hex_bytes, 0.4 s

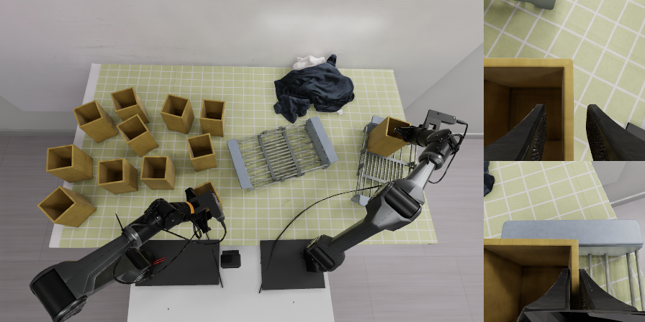R 638 830 426, 17 81 56, 95 1 -32, 6. L -70 861 151, 44 87 22, 44 0 -90, 29. Camera 982, 4 94 35, 100 -4 0

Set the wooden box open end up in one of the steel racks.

7FB7FF803800800800FFF800800800800800800B2E
